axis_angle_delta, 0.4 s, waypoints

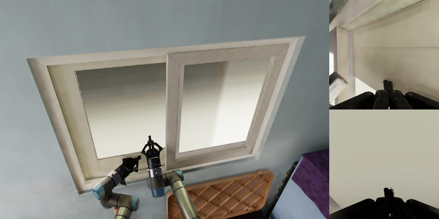R 786 -116 889, 73 0 68, 0 100 0, 1. L 788 -42 739, 61 -79 0, 79 61 0, 0. Camera -128 26 1750, 79 -20 -58, -24 -97 0

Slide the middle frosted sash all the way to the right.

right position: 0.3 1.4 -0.6; rotation: -0.11 0.99 -0.01 0.5; gripper: 0.0
left position: 0.2 1.7 -0.2; rotation: 0.18 0.35 0.92 0.6
